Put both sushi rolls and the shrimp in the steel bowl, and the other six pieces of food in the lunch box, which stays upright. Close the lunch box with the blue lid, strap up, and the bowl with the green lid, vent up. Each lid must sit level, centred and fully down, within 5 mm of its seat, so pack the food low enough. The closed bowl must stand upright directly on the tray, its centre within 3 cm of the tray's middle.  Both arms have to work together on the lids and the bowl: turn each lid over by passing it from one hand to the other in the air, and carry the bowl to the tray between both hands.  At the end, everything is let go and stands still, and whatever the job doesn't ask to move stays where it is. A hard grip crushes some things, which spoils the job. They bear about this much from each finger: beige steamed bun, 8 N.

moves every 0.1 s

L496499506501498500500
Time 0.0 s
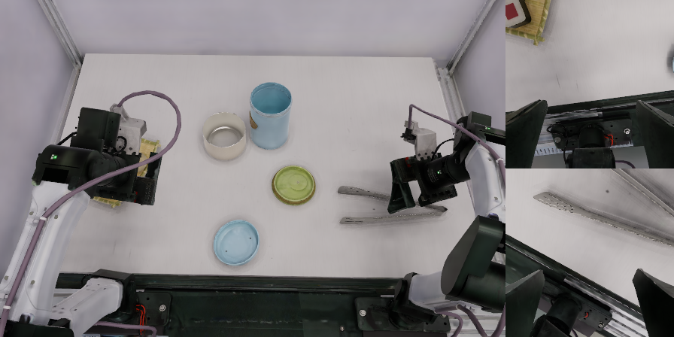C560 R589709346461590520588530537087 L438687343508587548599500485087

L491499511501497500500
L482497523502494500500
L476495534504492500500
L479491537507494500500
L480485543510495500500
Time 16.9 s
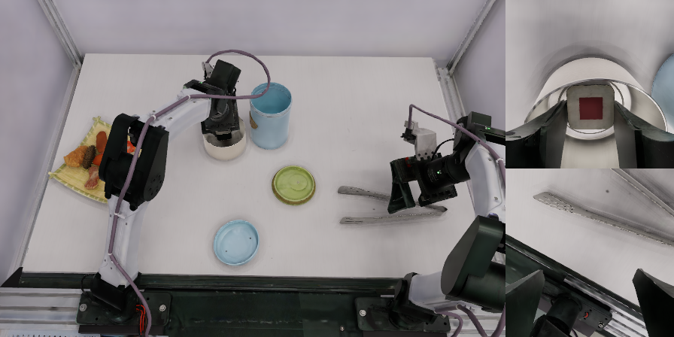C560 R589709346461590520588530537087 L480726410500585553599492512040

L500508501
L499509499501500500514
L499508498500500500507
L499507498500500500505
L499507498
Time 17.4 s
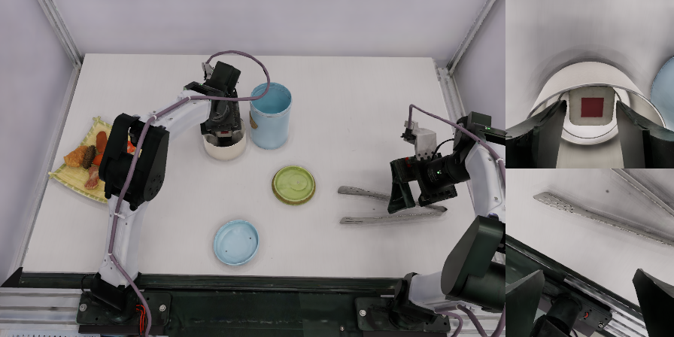C560 R589709346461590520588530537087 L480727411500584554599492512047

L499505498
hold
hold
L500493500
L500486499
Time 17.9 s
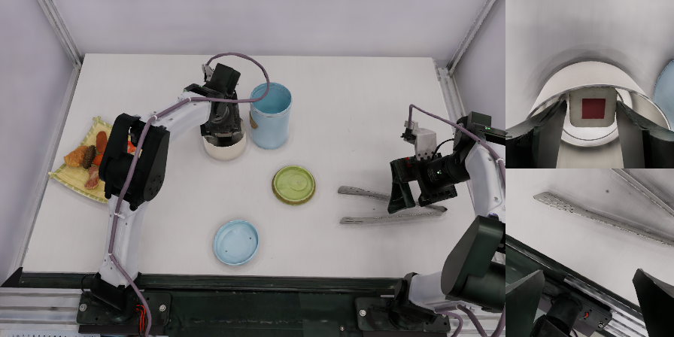C560 R589709346461590520588530537087 L480728411501584554599492512047

L499469499
L499452499
L493439498500503500500
L487432496501506500500
L472444486500513501500
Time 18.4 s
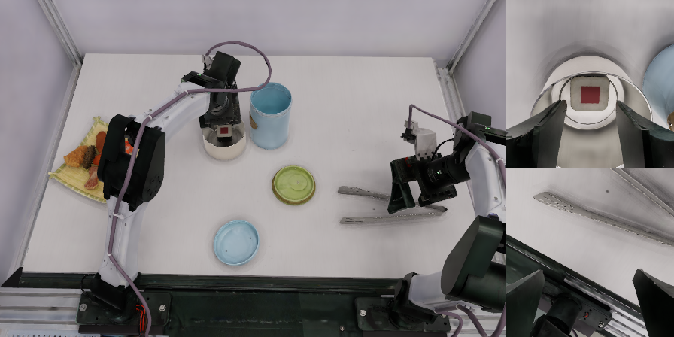C560 R589709346461590520588530537087 L480720411500585553599493511047

L461452480499519502500
L464463483500518501500
L461475480499520502506
L465485478498524502506
L468489478497524502505
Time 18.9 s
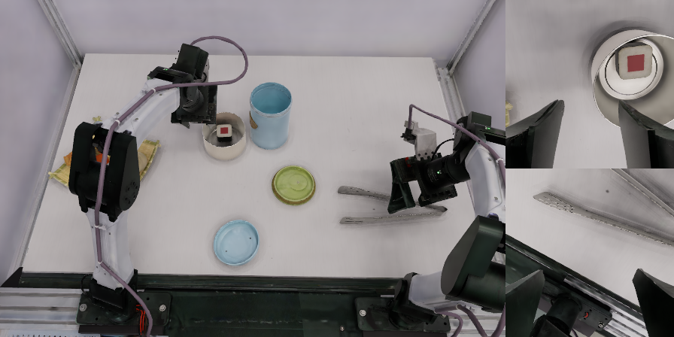C560 R589709346461590520588530537087 L464712405507586550600496493053

L466485481499525501500
L464480482501526500500
L468481481501525500500
L467481479501526500505
L467483478501528500505
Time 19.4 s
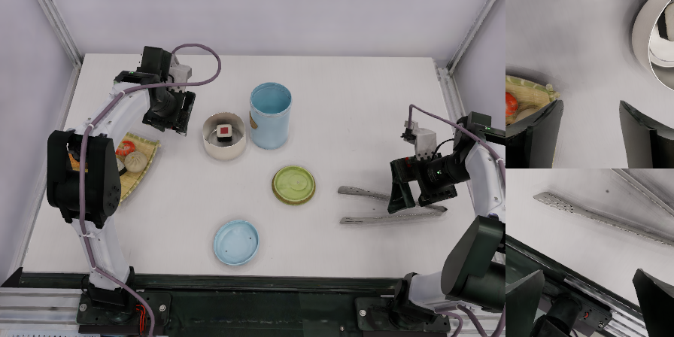C560 R589709346461590520588530537087 L449711401515588546596498471056

L471486477500526500500
L468487475499527500500
L467486475499528500500
L472487475499526499500
L469487473499527499500
